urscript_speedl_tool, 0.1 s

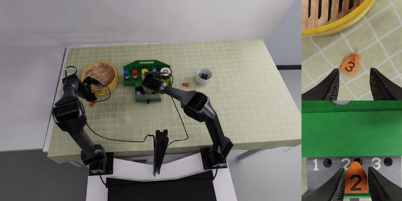R -12 922 572, -2 94 35, 100 1 3, 27. L -347 920 523, 9 99 15, 87 0 -49, 36. Camera 991, 0 88 48, 100 0 0

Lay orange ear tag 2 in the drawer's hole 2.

speedl(in_tool([0.000, 0.000, 0.000, 0.00, 0.00, 0.00]), a=5) # right
rq_move(255) # right
speedl(in_tool([0.000, 0.000, 0.000, 0.00, 0.00, 0.00]), a=5) # left
rq_move(165) # left
